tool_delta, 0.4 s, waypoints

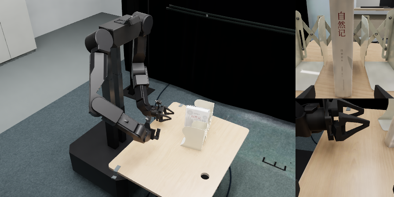R 27 1116 1311, 41 33 85, 90 0 -43, 97. L 157 1153 1482, 93 -2 -36, -36 0 -93, 61. Base. Camera 1259, 0 56 83, 100 0 0

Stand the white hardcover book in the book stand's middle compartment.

R500500500500500500501 L502497502500501500501 B500500500
